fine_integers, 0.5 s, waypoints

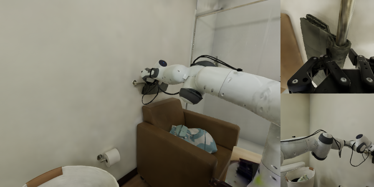R 876 -444 278, 72 -43 -54, 57 -6 82, 47. Camera 131 530 458, 64 -73 -24, -75 -66 1
87578,-44367,27769,17499,12992,4633,4708

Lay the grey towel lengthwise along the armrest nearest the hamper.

87687,-44321,27093,17571,12952,4560,0
